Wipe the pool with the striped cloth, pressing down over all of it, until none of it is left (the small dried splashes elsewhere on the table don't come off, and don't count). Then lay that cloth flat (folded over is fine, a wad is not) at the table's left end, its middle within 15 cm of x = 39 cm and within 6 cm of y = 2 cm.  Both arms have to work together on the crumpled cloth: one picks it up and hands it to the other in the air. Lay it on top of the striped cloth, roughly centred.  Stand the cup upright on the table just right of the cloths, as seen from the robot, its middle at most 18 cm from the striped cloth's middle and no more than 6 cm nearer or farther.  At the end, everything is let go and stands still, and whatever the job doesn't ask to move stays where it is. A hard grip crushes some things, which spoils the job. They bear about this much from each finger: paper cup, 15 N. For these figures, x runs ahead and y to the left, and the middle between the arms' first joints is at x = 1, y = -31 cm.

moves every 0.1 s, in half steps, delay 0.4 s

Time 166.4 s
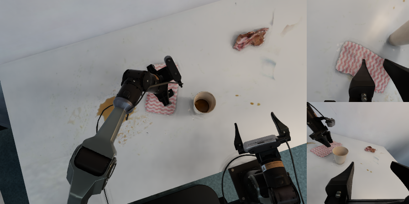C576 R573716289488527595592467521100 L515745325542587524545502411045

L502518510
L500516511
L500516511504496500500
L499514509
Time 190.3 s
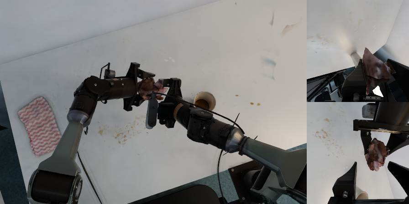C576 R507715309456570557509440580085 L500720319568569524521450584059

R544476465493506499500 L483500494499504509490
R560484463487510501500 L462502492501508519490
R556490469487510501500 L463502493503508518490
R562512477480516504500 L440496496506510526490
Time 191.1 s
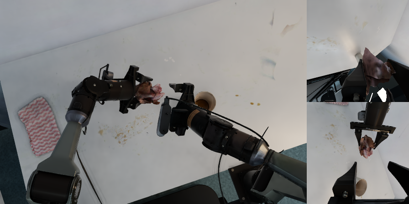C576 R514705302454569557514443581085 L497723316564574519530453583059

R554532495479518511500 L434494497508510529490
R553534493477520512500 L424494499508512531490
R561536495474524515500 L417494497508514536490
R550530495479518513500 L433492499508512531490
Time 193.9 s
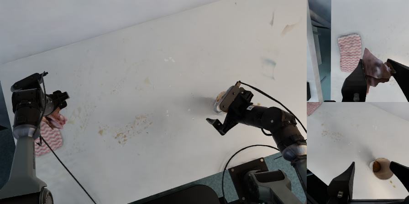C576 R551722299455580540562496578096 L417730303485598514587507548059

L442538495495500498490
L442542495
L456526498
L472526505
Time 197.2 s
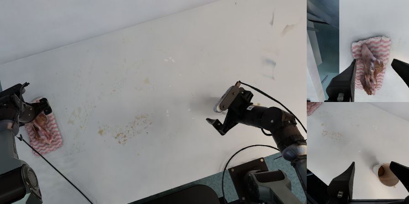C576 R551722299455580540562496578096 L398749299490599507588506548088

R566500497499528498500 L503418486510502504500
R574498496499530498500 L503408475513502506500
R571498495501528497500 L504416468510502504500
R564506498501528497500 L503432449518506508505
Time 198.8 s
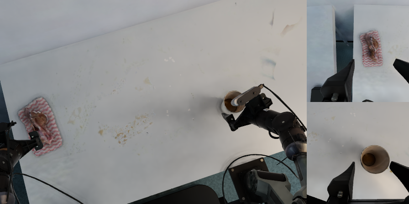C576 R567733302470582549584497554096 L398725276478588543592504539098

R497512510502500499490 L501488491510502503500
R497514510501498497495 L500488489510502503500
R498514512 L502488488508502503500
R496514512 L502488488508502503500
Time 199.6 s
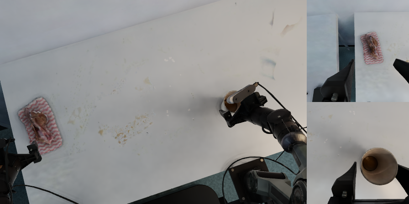C576 R565738305470582549584497555087 L398722271476582553593504536099

L501494502
L501494502
L503496501
L503496501
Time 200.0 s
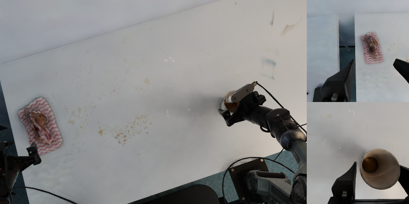C576 R565739306470581550584497555087 L398721270476581554593504536099

hold
hold
hold
R500500500500500500495
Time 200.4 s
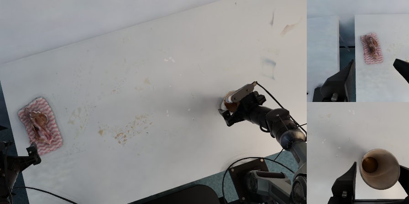C576 R565739306471581550584496555087 L398721270476580555593503536099

R500500500500500500495
R500500500500500500495
R500500500500500500495
R500500500500500500495
R500500500500500500495
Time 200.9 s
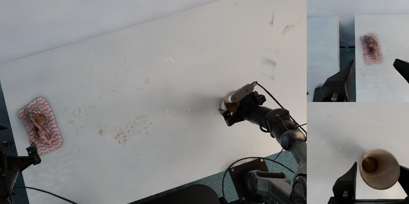C576 R565739306471582550584496555083 L398720270476580555593503536099

R500500500500500500495
R500500500500500500495
R500500500500500500495
R500500500500500500495
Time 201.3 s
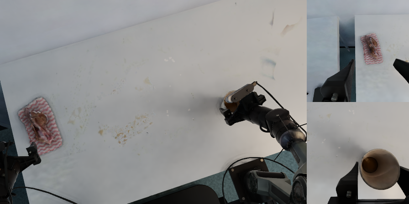C576 R565739306471582550584496555076 L398720270476580555593503536099

R500500500500500500495
R500500500500500500495
hold
hold
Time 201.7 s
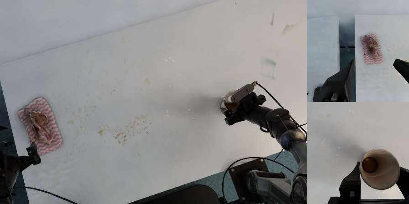C576 R565739306471582550584496555069 L398720270476580555593503536099

R498476501500500500508
R494454500
R494442502
R491438504
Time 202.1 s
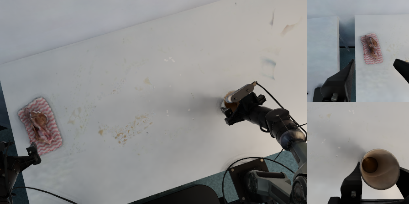C576 R565739306471582550584496555067 L398720270476580555593503536099

R494458502
R497474503
R498484505
R499484507
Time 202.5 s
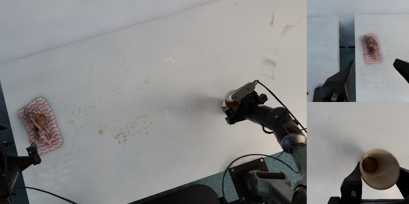C576 R565734306472582550584496554067 L398720270476580555593503536099

R499484507
R499486507
R500488506
R500492504
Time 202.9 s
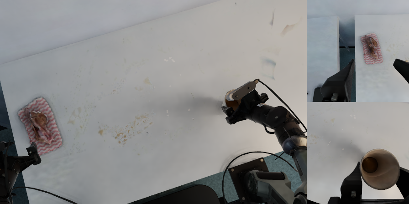C576 R564732305472582549584496554067 L398720270476580555593503536099

R499496503
hold
hold
hold
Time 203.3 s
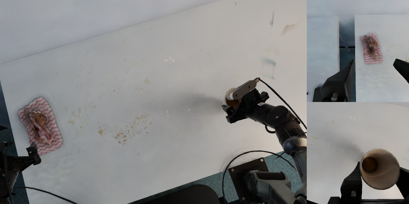C576 R564730306471582550584496555067 L398720270476580555593503536099

R471500497500496500500
R441498492500492500500
R448498493500494500500
R448496500504494498500
R438496501504492500500
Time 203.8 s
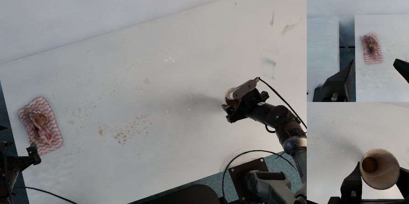C576 R563730306471582550583496555067 L398720270476580555593503536099

R420494500504490500500
R442498502502494499500
R442500502502494499500
R435502500502492499500
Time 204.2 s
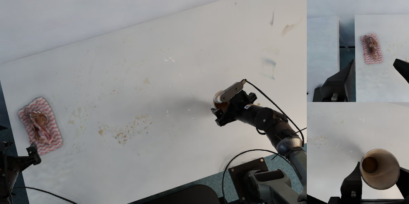C576 R553730303468582547580497561067 L398720270476580555593503536099

R420500500502490499500
R442502502502494499500
R441502503502494499500
R431502500502492499500
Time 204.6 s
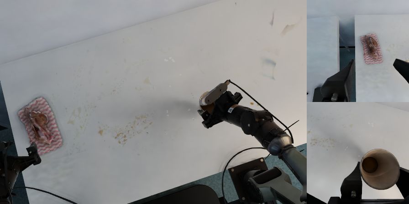C576 R542729302465582545576497565067 L398720270476580555593503536099

R416500500503488501500
R436500502503492501500
R435500500503492501500
R428500499503490501500
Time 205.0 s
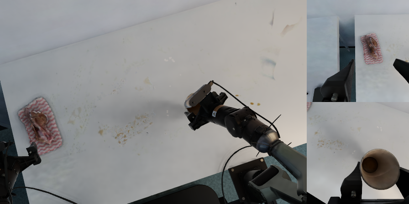C576 R532729301463582543572496570067 L398720270476580555593503536099

R415500498503488501500
R435502500503492501500
R435502498500492500500
R429504494500490500500
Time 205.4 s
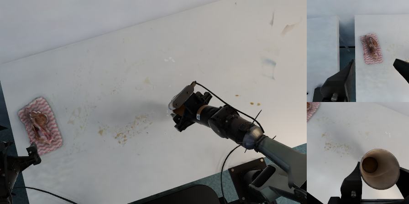C576 R521729300461582541567496574067 L398720270476580555593503536099

R415502493500488500500
R437504493500490500500
R439506494499490498500
R432508493499488498500
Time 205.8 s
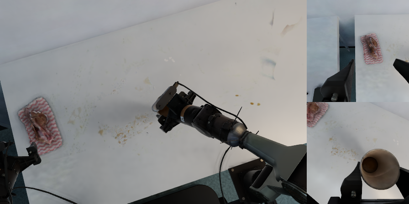C576 R509728300458582539563495578067 L398720270476580555593503536099

R419506492499486498500
R437506493499490498500
R437506493499490498500
R430506492499488498500
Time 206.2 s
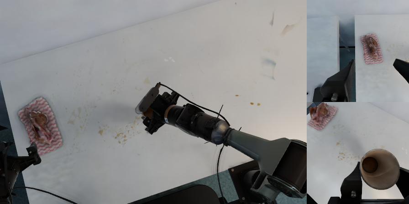C576 R497728299455582536558496581068 L398720270476580555593503536099

R419506492499486498500
R439506492499490498500
R438506491499488498500
R431508489499488498500
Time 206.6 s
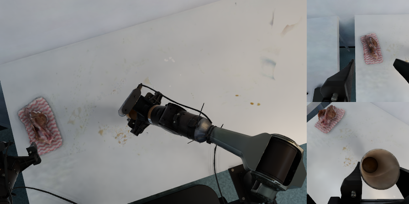C576 R486727298453582533552496585068 L398720270476580555593503536099

R417506488500486500500
R437506489500490500500
R437508489497488499500
R428508488497488499500
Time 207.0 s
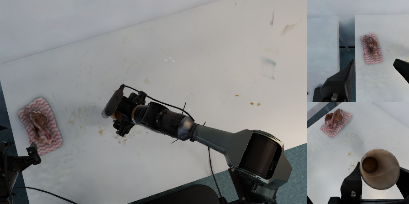C576 R474727297452582531547495588068 L398720270476580555593503536099

R416508489497486499500
R438508491499490498500
R439516488499490498500
R433524488499490498500
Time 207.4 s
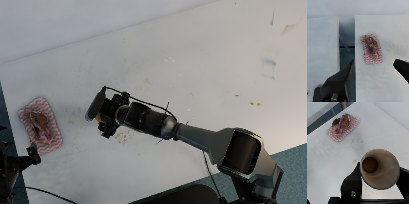C576 R463727296450582528541495591068 L398720270476580555593503536099

R425528490498490501500
R443526488497492499500
R454530488
R462532492
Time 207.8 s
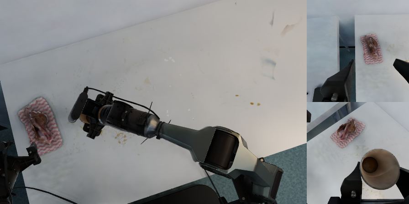C576 R451728295449582525536495593068 L398720270476580555593503536099

R465532495
R472530494
R476524495
R483518496
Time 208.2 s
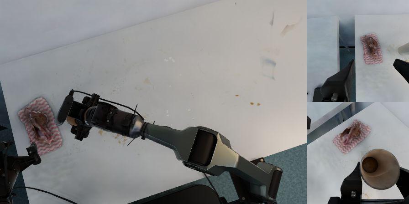C576 R442732294448582522533495594068 L398720270476580555593503536099

R488518498
R494520500
R496522502
R496522502
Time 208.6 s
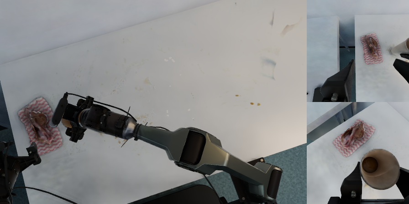C576 R437736293448583521532496595068 L398720270476580555593503536099

R494522500
R494520502
R496518502
R496514502
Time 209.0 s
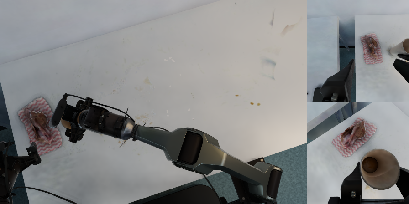C576 R437738293449583521532496595068 L398720270476580555593503536099

R498514501
R498514501
R498514501
R500512500
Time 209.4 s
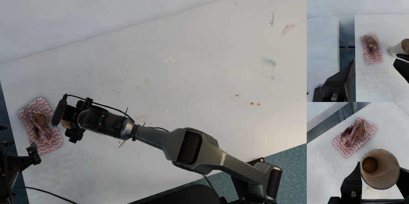C576 R436739293448583521532496595068 L398720270476580555593503536099

R502512499
R502512499
R504510498
R504510498
R504510498
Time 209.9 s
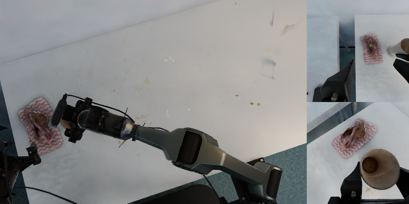C576 R435739293447582522532496595068 L398720270476580555593503536099

R504508498
R504508498
R504508498
R504508498
R502508499
R502506499
R502506499
R502506499
R502506499
R502506499
R502504499
R502504499
R502504499
R502504499
R502504499
R502504499
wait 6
R502502499500500500533
R500502500500500500533
R496488502502500504520
R485458506505500511500
R487460505505500511500
